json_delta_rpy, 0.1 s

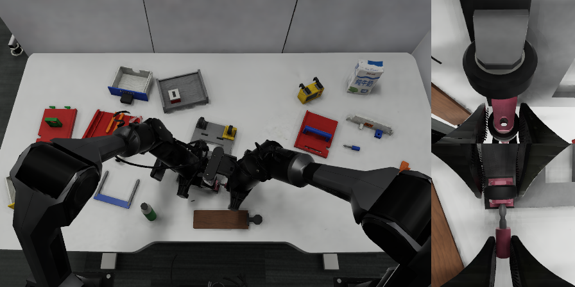R 246 -19 44, 7 25 -97, 96 -28 0, 11. L 262 38 36, -17 -57 -80, 96 -28 0, 24. Camera -14 16 840, 43 1 -90, 2 -100 0

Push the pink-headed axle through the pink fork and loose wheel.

{"right": {"position": {"x": 1.3, "y": 0.5, "z": 0.3}, "rotation": {"roll": 0.1, "pitch": 0.0, "yaw": 0.0}, "grip": 0.00}, "left": {"grip": 0.00}}
